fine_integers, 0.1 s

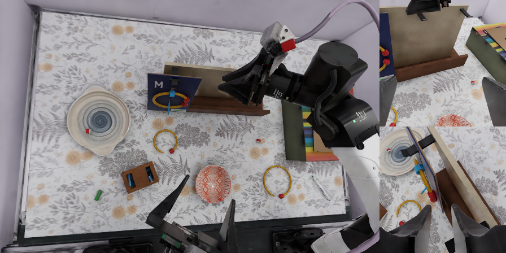R 476 50 270, 36 85 -39, 86 -46 -21, 22. L 238 109 319, 89 -46 3, -45 -86 22, 93. Camera 315 218 702, 12 -19 -97, -1 -98 19
47555,5000,26951,-19164,-9693,-10913,2166,23763,10914,31862,18873,-2401,18372,9300

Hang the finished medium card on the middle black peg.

47303,6938,27457,-18237,-10519,-10678,2129,23755,10922,31878,18867,-2398,18374,9300
